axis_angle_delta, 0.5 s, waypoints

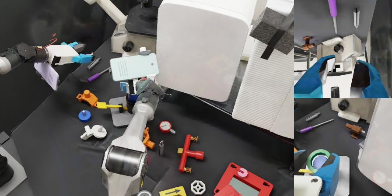R 486 19 155, 53 55 -65, 72 -70 0, 51. L 541 273 143, 81 -14 -57, 21 97 6, 38. Camera -191 -482 1119, 53 34 -78, 54 -84 0

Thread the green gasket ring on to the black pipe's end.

right position: -0.2 0.1 -0.5; rotation: 0.75 -0.61 0.26 0.6; gripper: 1.1
left position: 0.0 0.0 0.0; rotation: -0.46 0.87 0.17 0.1; gripper: 3.9
